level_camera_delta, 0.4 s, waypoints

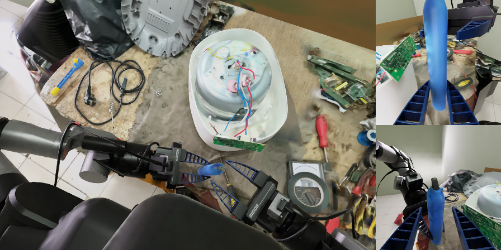R 80 544 67, -79 -2 61, 61 0 79, 54. L 48 622 86, 98 16 -12, -14 10 -99, 28. Camera 769, 0 95 33, 100 0 0

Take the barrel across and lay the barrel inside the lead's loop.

R616542444472487458502 L380515593521527492472
